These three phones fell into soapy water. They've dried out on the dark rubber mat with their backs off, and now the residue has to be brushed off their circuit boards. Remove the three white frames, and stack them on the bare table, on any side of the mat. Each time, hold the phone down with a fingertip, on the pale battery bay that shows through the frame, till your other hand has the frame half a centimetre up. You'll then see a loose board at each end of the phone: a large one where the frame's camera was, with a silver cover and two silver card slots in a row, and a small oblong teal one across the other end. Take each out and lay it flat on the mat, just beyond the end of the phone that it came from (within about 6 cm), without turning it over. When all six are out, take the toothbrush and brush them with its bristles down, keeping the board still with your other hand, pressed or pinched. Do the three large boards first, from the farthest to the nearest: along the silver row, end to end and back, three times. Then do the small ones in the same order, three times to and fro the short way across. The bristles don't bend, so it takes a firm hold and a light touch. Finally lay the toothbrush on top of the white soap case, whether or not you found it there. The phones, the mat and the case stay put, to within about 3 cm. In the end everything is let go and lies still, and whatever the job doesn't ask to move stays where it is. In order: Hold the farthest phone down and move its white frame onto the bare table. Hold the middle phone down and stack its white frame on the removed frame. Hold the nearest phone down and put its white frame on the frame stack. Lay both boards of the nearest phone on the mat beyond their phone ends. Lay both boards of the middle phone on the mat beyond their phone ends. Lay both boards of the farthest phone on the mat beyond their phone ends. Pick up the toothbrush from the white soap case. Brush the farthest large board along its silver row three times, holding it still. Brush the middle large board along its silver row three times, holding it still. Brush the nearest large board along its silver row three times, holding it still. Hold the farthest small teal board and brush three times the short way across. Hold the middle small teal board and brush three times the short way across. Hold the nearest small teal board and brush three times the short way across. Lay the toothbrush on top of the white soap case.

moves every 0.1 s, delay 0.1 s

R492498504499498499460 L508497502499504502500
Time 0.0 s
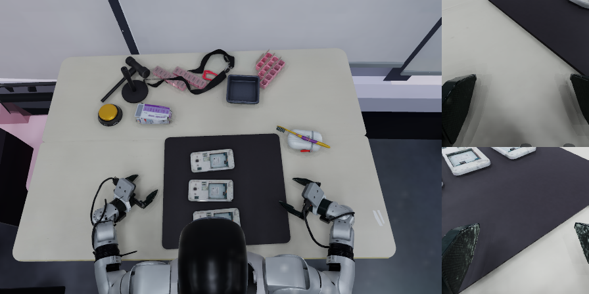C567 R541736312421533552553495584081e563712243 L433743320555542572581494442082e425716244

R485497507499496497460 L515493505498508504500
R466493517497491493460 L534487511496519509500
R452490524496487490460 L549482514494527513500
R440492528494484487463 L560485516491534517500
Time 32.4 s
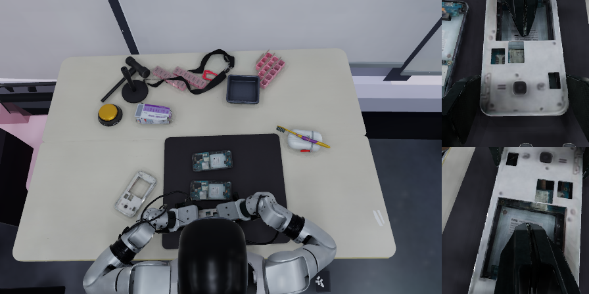C567 R487744287428566480470496595000e557714267 L481741288575565506511496401070e419709248

R502505500 L501498499
R502505500 L501498500
R502505500 L500498500
R502505500 L500498500
R502505500 L500498500
R502505500 L501498500
R502505500 L500498500
R502505500 L500498500
R503498500 L500498500
R505492500 L500498500
R507476501 L501496500
R508462503 L501494500
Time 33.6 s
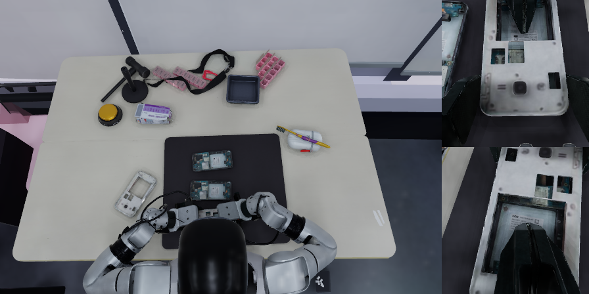C567 R488743287429568481471497596000e557713267 L481741288575565505511496401070e419709248

R505464501 L496487501500498500490
R504473500 L490481502500496500490
R502485500499501501540 L472480508500488500490
R502493501499501501540 L456482514500481500490
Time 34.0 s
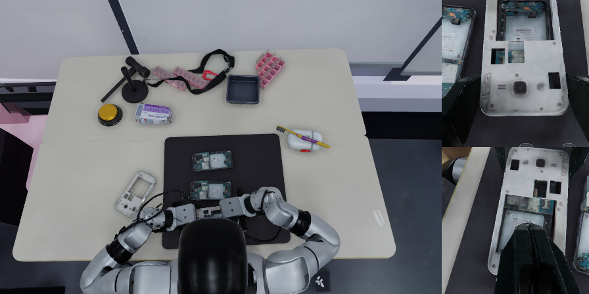C567 R490733287429568481471497596000e559710270 L479737289575565507513496401070e418707247

R507503501500505499540 L441487521501474501490
R512511501500509497528 L434489527503470501490
R517516502501513495515 L429494528504469501490
R518517503502515495505 L426497528504468501490
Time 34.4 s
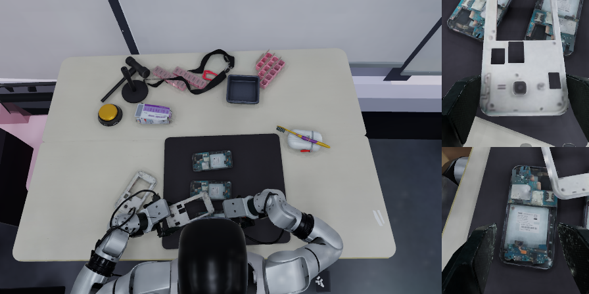C567 R493735287429569483477500597054e560710267 L457734293569567529544494410070e416701235

R514511504502511496500 L425499527503468501490
R508505504502506498500 L424501525502468502490
R503500504502502499500 L433507520501472501490
R502501502 L443512516501476501490
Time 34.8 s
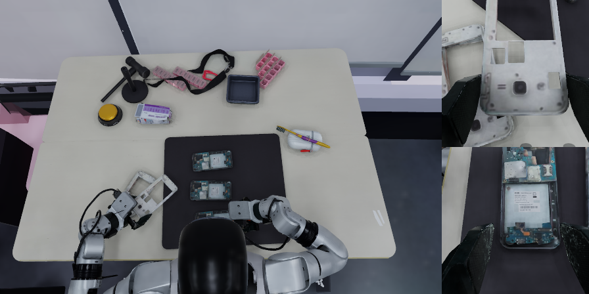C567 R497738288431571492488499599057e562710263 L432735301552567553573496432070e417701230

R501500502 L463515510501484501490
R501500502 L478517504500491502490
R501500502 L491514501500497501490
R501500502 L495510500
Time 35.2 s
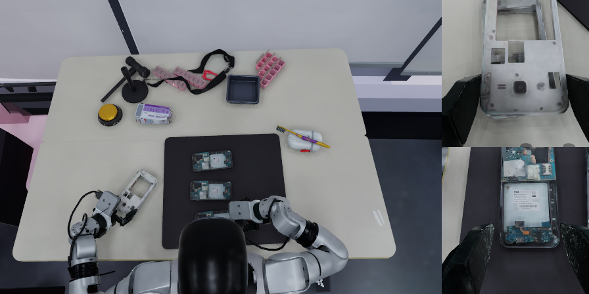C567 R497739288431572492488499599057e562710262 L420739303543566561584496446070e418703231

R501500502 L497505500
R501500502 L498502500
R501500502 L498501501
R501500502 L498500501
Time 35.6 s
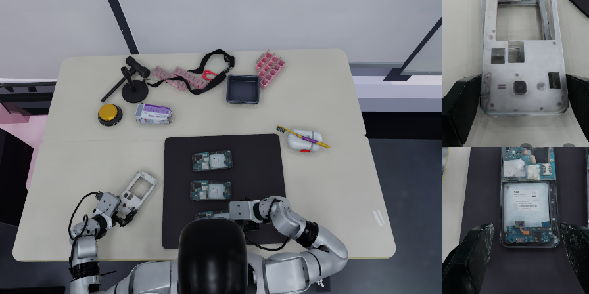C567 R497739288431572492488499599057e562710262 L420741303543567561584496446070e418704232

L498500501
L498500500
L498500500
L498500500
L498500500
L498500500
L498500500
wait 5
L499502500
L499503500
L499504500
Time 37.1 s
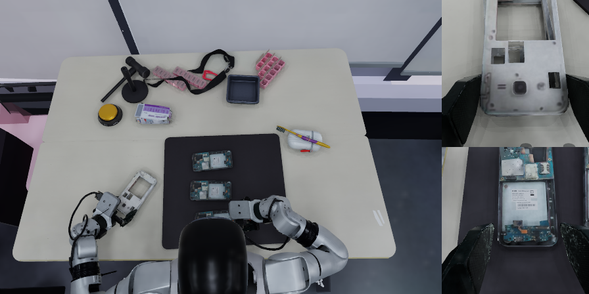C567 R497739288431572493488498599057e562710262 L419742303542567562584497446070e418704232

L500503501
L501502501
L501502500499500500514
L501502499499500500512
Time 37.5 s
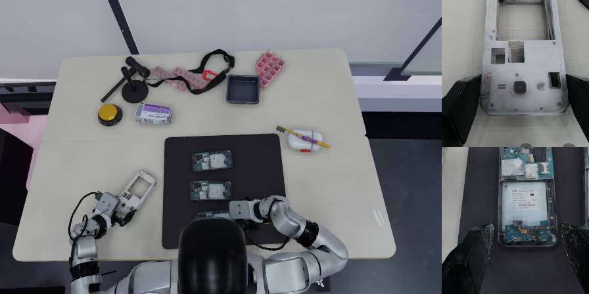C567 R497739288431572493488498599057e562710262 L419742304541566562584498446070e419705232

L502502499499500500510
L502502499
L502502499
L501502499
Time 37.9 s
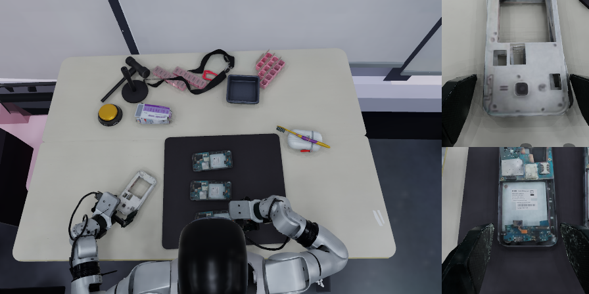C567 R497739288431572493488498599057e562710262 L419742304541566563584498447081e419705232

L501502499
L501502499
L501502499
L501497499
L501492499
L510483497498503500494
L518476496499507500494
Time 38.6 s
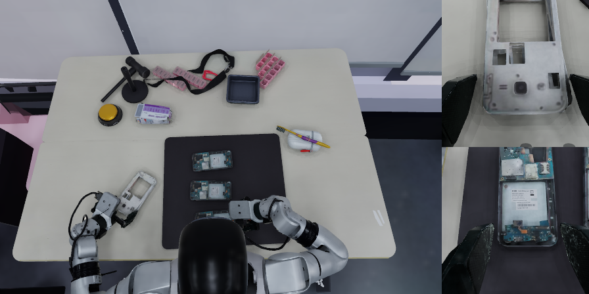C567 R497739288431572493488498599057e562710262 L419741303541567562585498447080e418704232

L540479491498516500500
L556486487497522500500
L569493483496527501500
L573498479495529501500
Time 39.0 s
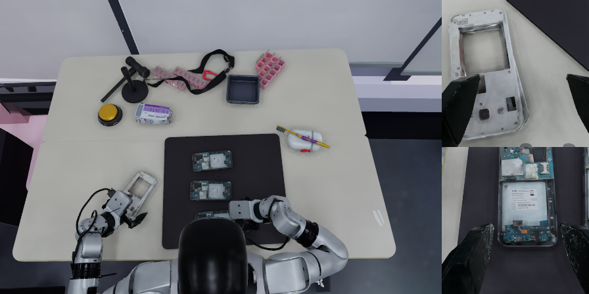C567 R497739288431572493488498599057e562710262 L433735301551569551573497432076e417701232

L574499479495529501500
L575500477494529501500
L574502475493529502500
L572505471492529503500
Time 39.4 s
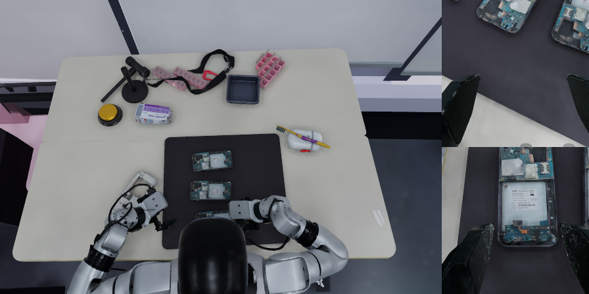C567 R497739288431572493488498599057e562710262 L460733297563572529545496411076e415701241

L561510470491525503500
L550512472491521503500
L528515479492513503500
L513515489496507503500
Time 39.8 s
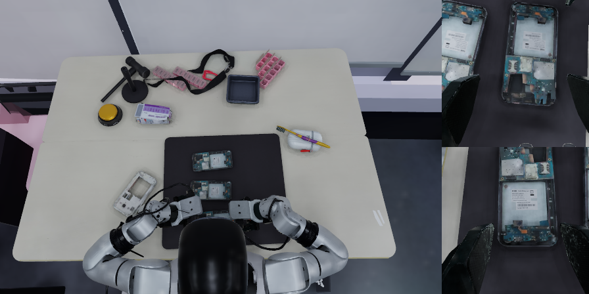C567 R497739288431572493488498599057e562710262 L482734291568573505518491402076e419706258

L502512495498502502500
L502505499
L502501500
hold
